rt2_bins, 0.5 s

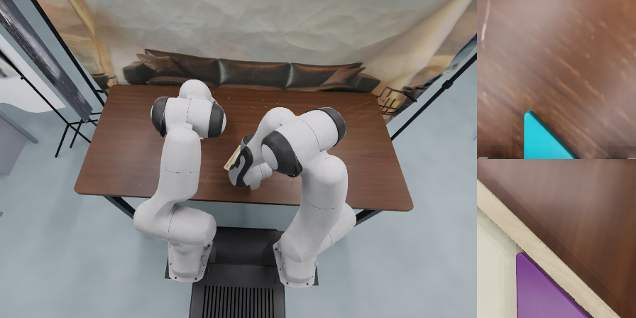R 325 -16 21, -7 -2 -100, -96 -29 7, 46. L 618 235 15, 0 0 -100, 62 -78 0, 53. Camera -190 37 1125, 48 0 -88, 4 -100 2

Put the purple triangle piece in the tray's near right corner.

0 127 128 128 128 128 128 116 128 128 128 128 128 128 77
